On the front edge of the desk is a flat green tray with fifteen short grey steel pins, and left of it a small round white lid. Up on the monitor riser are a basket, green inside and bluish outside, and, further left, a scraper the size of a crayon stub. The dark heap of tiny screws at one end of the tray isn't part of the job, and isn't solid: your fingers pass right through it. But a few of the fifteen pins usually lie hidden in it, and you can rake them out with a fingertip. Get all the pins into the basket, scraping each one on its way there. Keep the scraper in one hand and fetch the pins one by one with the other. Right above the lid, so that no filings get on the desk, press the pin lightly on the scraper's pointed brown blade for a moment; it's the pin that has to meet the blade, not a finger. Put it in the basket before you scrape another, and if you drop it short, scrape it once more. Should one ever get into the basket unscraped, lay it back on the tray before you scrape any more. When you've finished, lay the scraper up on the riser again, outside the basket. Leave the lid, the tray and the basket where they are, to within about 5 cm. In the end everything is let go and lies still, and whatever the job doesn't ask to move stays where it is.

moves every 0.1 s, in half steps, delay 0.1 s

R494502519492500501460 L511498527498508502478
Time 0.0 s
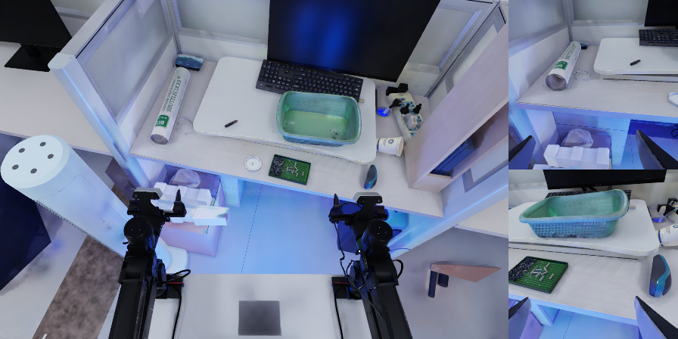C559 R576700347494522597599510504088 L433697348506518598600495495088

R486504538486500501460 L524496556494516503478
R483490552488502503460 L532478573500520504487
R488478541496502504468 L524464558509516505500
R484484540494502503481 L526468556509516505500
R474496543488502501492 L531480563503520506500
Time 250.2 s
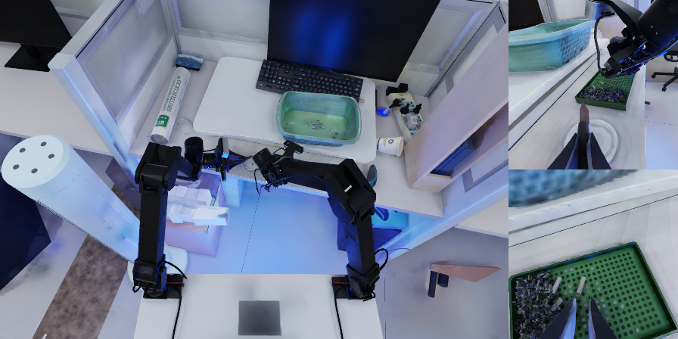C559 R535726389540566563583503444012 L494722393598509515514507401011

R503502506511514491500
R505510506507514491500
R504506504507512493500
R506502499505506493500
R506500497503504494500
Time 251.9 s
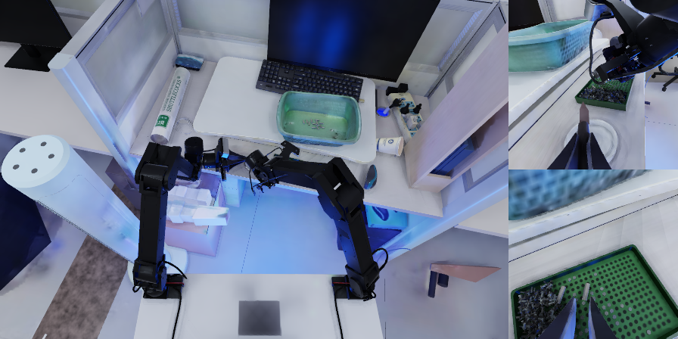C559 R535727390549560563578503437012 L494722393598509515514507401011

hold
R502506502
R504510504498502500500
R507514505496502498500
R507514507
R505514508498502498500
R505514508
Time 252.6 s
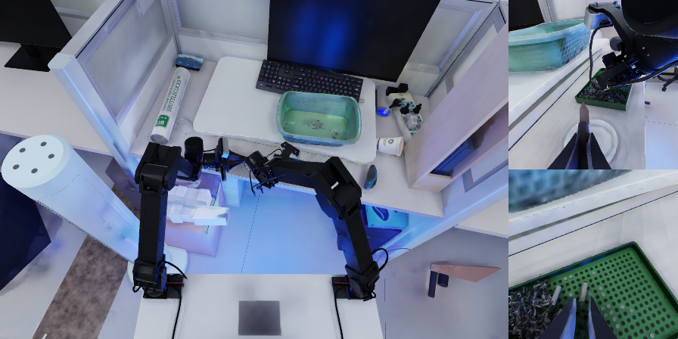C559 R536730391550560562577501437012 L494722393598509515514507401011

R505512508498502500500
R503508506
R502508504496500498500
R502512500
R500500500500500500500
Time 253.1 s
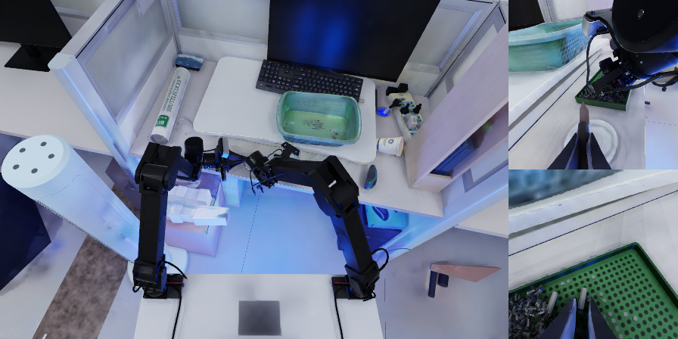C559 R536731392552559561577500436012 L494722393598509515514507401011

hold
hold
hold
R502502500500500500487
R502502500500500500487
hold
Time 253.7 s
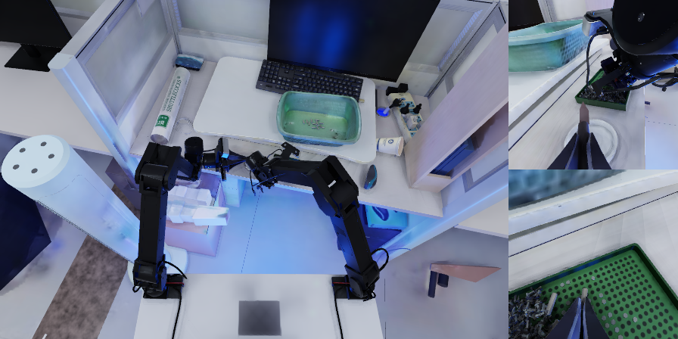C559 R537731392552559562576500435004 L494722393598509515514507401011

hold
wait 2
R498482496496500502497
R493464493494502505497
R481452494494486503497
R472452497494470503497
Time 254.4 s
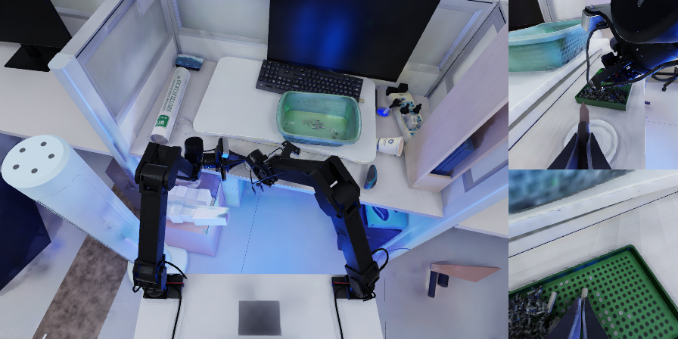C559 R536727391551561561577499436004 L494722393598509515514507401011

R462464500492458501497
R458470502492454499497
R456476502494454499497
R456476502494454501497
R454476503494454501497
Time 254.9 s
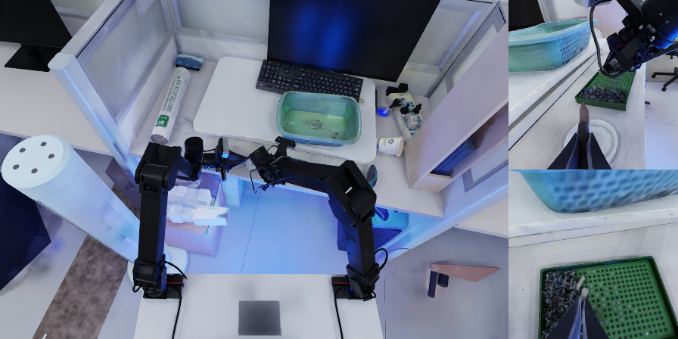C559 R528722390529566569594496465004 L494722393598509515514507401011

R452476503494454501497
R452478501496454500497
R452480499496454502497
R448478501498454502497
R446478502498454504497
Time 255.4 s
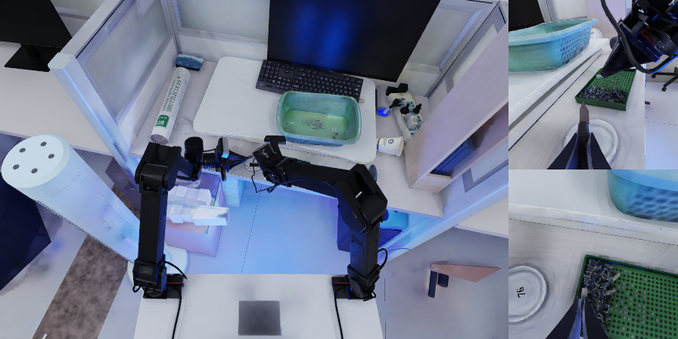C559 R518719390504571571600495500004 L494722393598509515514507401011

R444476500498456504497
R448476499500458504497
R458478500502470504497
R462476504502478504497
R466478505502482504497
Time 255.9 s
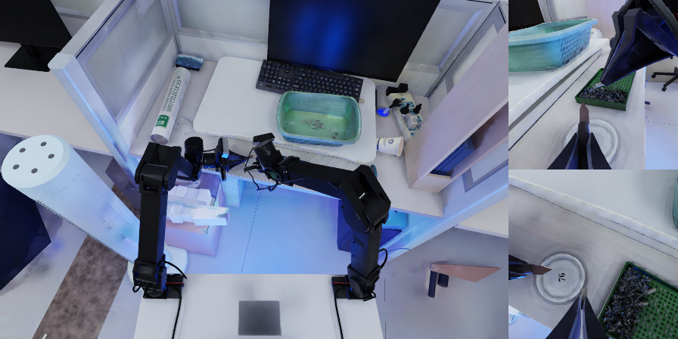C559 R510716389484573567597497526004 L494722393598509515514507401011

R468482501502484504497
R474488499502486504497
R474488501502486504497
R474486503502488504497
R472486503502488504497
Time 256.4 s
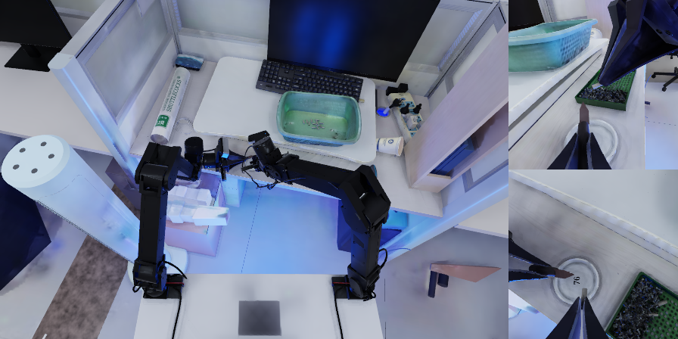C559 R505715389477572565594498535004 L494722393598509515514507401011

R474488501502488504497
R482492500502492504497
R486492501
R488492503
R490492503
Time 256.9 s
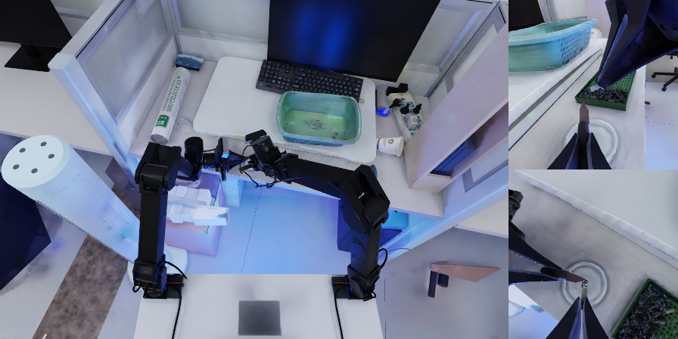C559 R503714389475572565592498538004 L494722393598509515514507401011

R490492503
R490492503
R490492503
R490494503
R492494503
R494496501
R496496500
R496496500
R496496500
R496496500
R496496500
R496496500
R496496502
R496496502
hold
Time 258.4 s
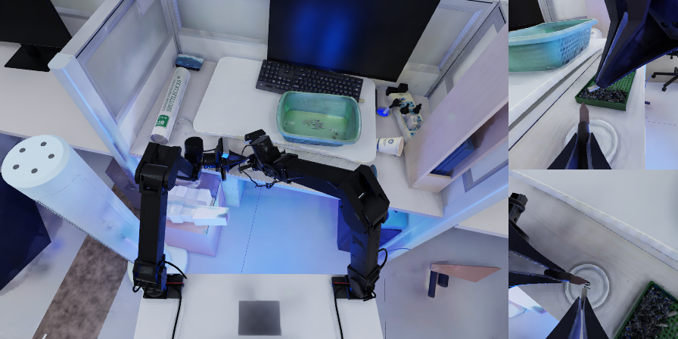C559 R502713389473571565592499539004 L494722393598509515514507401011

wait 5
R496504504
R495506509
R493508511
R493506511
R493506513
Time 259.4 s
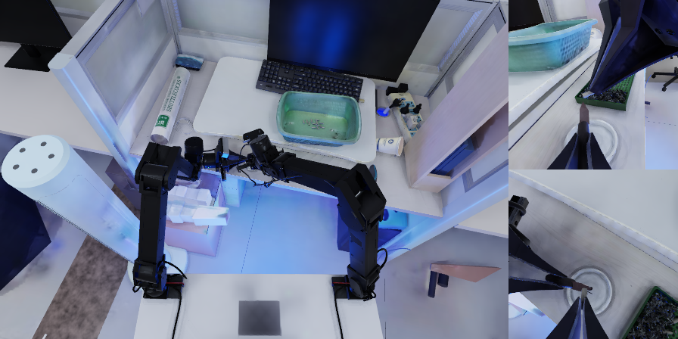C559 R501715391473571565592499539004 L494722393598509515514507401011

R497504510
R501508506
R502510502
R504514500
R504514500
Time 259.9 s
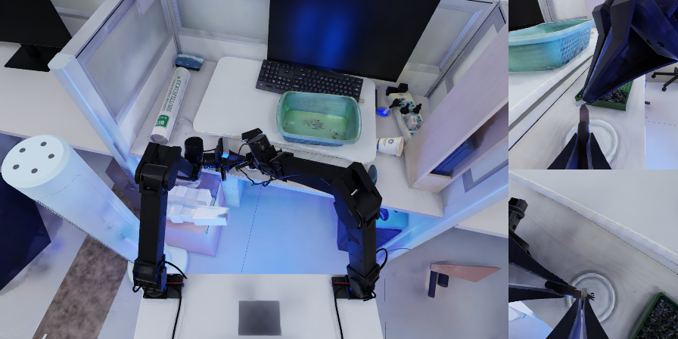C559 R500716392473571565592499539004 L494722393598509515514507401011

R506516497
R506518497
R508522495
R509526493
R511530491
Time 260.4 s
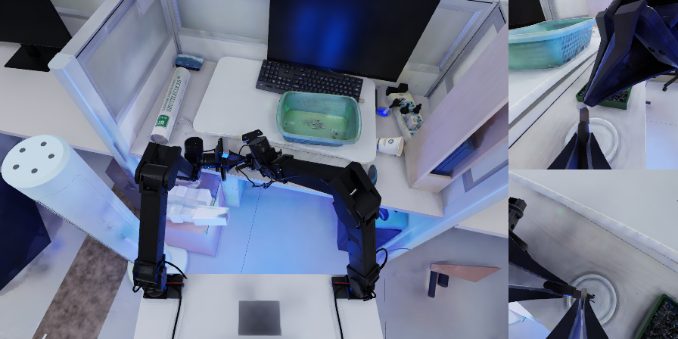C559 R500717392471569567592500539004 L494723394598510516515506401011

R500500500500500500497 L502496498
L502496498
L502496498
R504508498
R504508496
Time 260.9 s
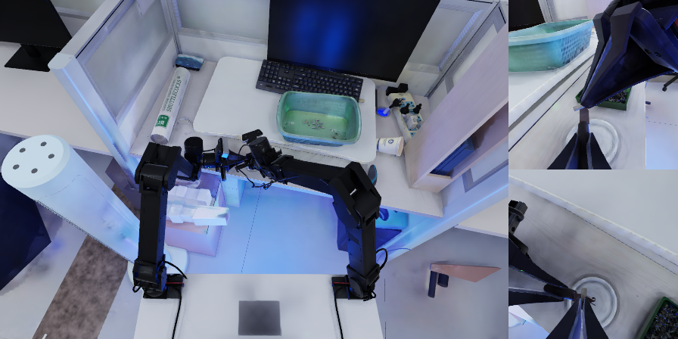C559 R499717393471568568592500539004 L494722393598509515515507401011

R504508496
R504512496
R504518496
R504516496
R505516493
R505514493
R505512493
R527478505496502498497
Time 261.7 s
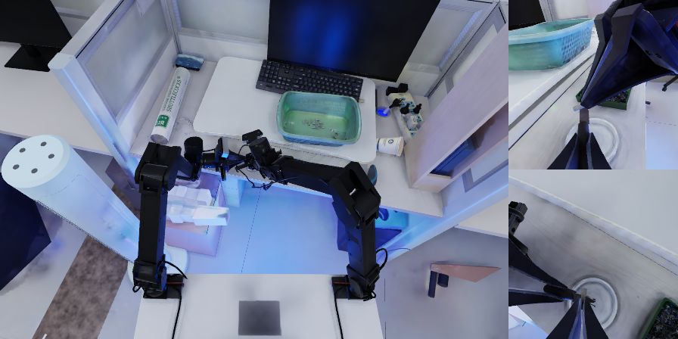C559 R499717393471567568592501539004 L494722394598509515515506401011

R550442515494506497497
R565414530496508500497
R567398541502510504497 L494506505
R567412545502512504497 L496506504
R571422549500512502497 L496506504
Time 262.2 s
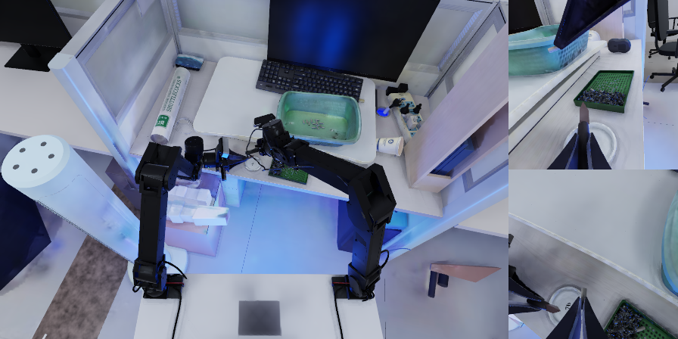C559 R512700401475568569594502533004 L495721393599508513513508401011

R567446547498512500497 L496506504
R563466544498510500497 L496506504
R561482544496512498497 L496506504
R559502546494512497497 L496506504
R559510546492512497497 L498506502
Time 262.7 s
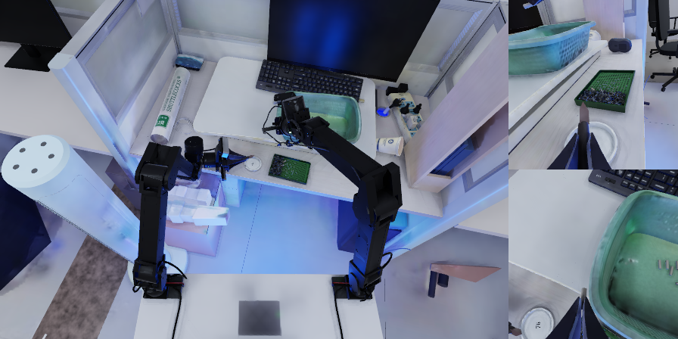C559 R526691413481568570597503523004 L494721393599508514514507401011

R561516546492510497497 L500504500
R559522546492510497497
R557528544491510495497
R557532542489510495497
R552538539490508497497
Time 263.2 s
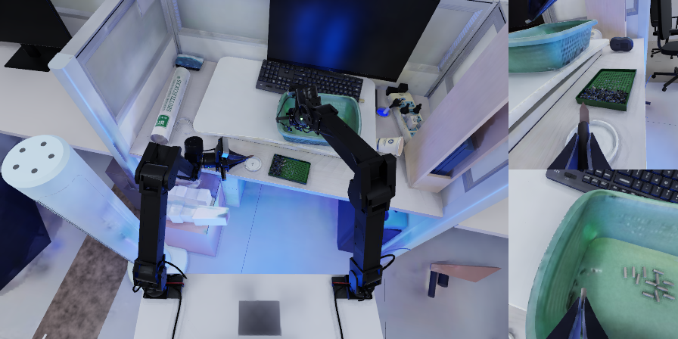C559 R540697424490574567599501514004 L494722394599509515514507401011

R552544537490508497497
R545544532490508497497
R530530521492504497497
R517526512492502499497
R513528509494502499497
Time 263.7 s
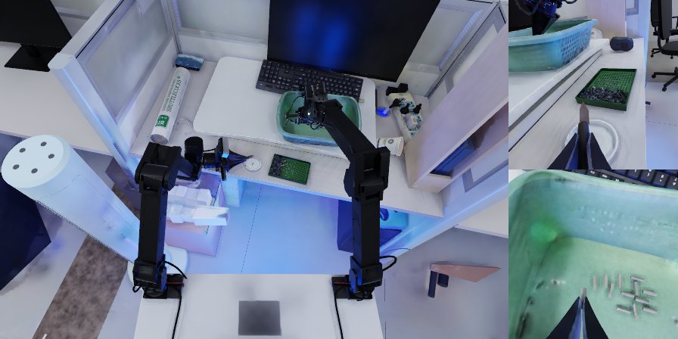C559 R549706431495578562600499509004 L494722393598509515514507401011

R513532507494502499497
R511528505494502499497
R509518505
R511514505496500500497
R511512505
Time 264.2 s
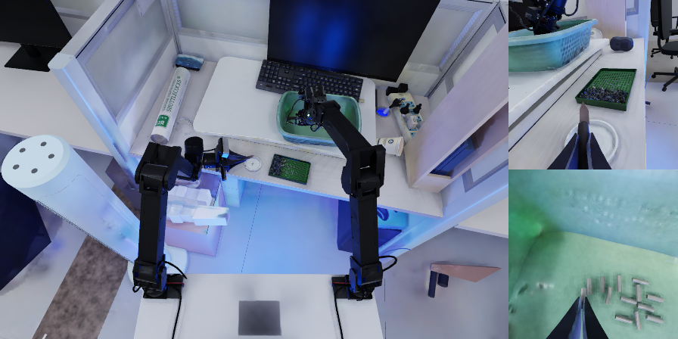C559 R550712432496581558600499509003 L494722393598509515514507401011

R508514503496502498497
R506514503
R508514503
R508506501
R506500501
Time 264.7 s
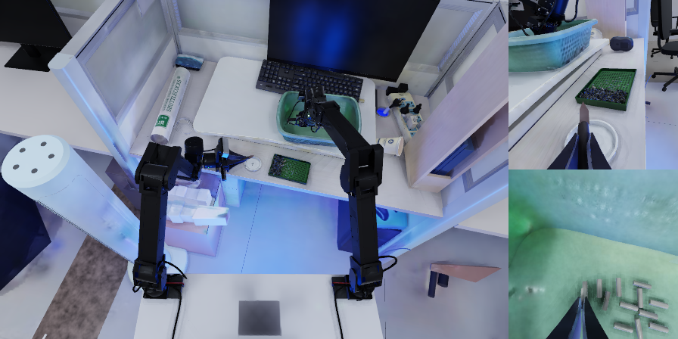C559 R551716433496582557600499509003 L494722393598509515514507401011

R506498501
R506498501
R506498501
R506498501
R506498501
R506498501
R504500502
R504498502
R504498502
R504500502
R504500502
R504498502
R504498502
R504500502
R504500502
R504498502
R504500502
R504500502
R504498502
R504498502
R504500502
R504500502
R504500502
R504496502500500500522
R504494502500500500522
R499454488512500503517
R491416473525500506500
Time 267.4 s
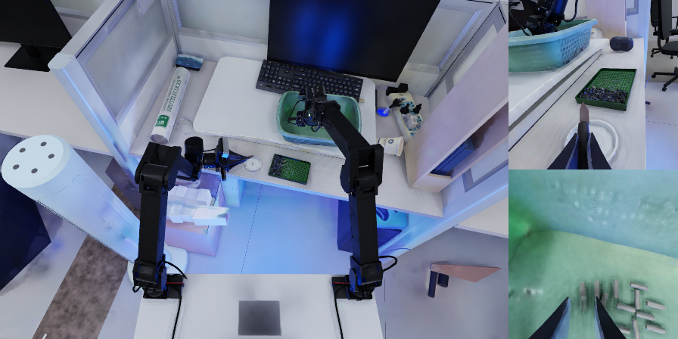C559 R552715432496582557600499508024 L494722393598509515514507401011

R479390456535496508500
R470390447539494510500
R468426439529492509500
R472448439523494508500
R476460442519494508500
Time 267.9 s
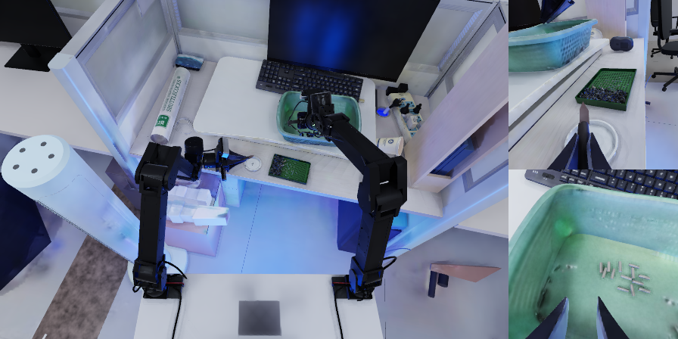C559 R547696418488567573599502514025 L494722393598509515514507401011

R474468440519494508500
R473474436519492508500
R471480437517492508500
R472498443515492507500
R472516445511492505500
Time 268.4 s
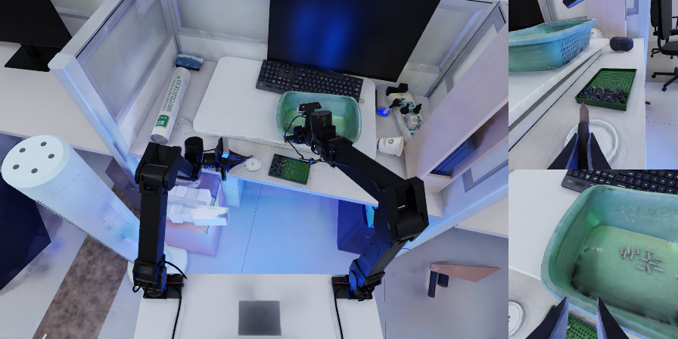C559 R540693402479557579597505522025 L494722393598509515514507401011

R475526448509492505500
R478536464504494504500
R480550478502496502500
R482560482500496500500
R484568486496496498500
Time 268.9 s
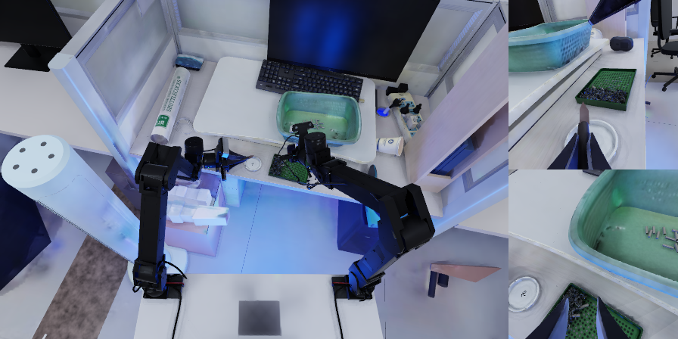C559 R534705393474557578596505529025 L494722393598509515514507401011

R485564491496498496500
R485562491494498497500
R489542493
R494532497498500498500
R494530499498500498500
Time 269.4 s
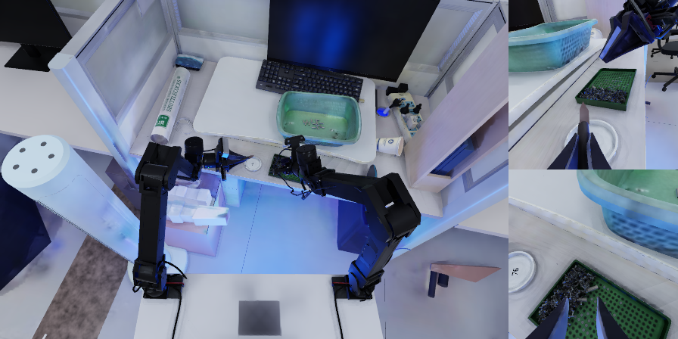C559 R531718391473561574595504531025 L494722393598509515514507401011

R496534496496500498500
R496528496496500498500
R496522498
R496518498498500500500
R498516498
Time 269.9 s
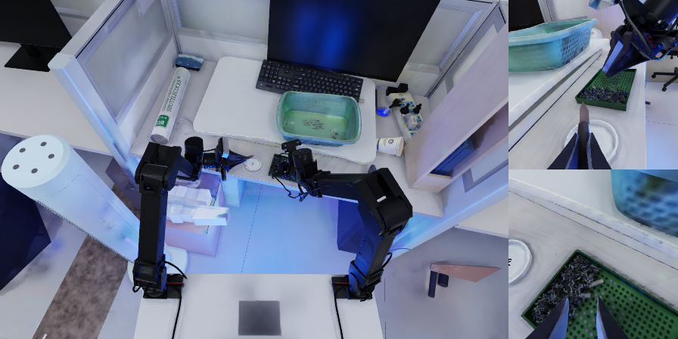C559 R530724390473564572595504532025 L494722393598509515514507401011

R498516496498500498500
R498516498
R498516498
R500508500
hold
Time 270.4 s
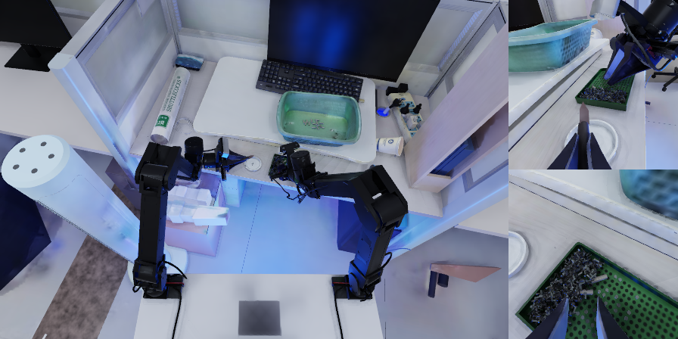C559 R530727389473565571595503532025 L494722393598509515514507401011

hold
hold
R502508502498502498500
R500512504
R499516506
R499514506496500500500
